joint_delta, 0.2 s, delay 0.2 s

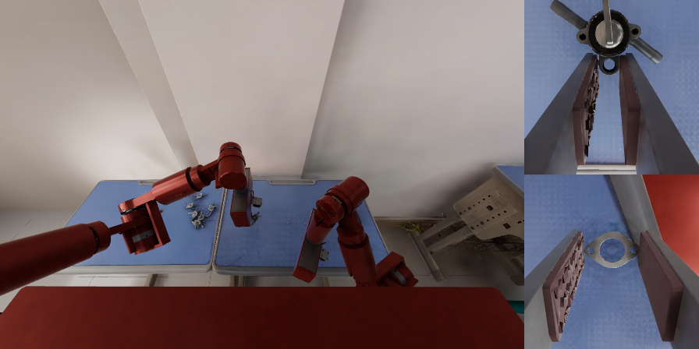R joints 129 -106 -117 -101 8 142 150, 287 -128 44, 0 0 -100, -92 40 0, 29. L joints -136 -107 158 -83 -40 107 10, 420 44 67, 0 -9 -100, -100 1 0, 11. Torso joints 590. Base. Head 0 48. Camera 111 -2 637, 67 0 -74, 0 -100 0

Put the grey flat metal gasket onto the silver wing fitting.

R497497511496500499486497 L500500500500500500500489 E500499
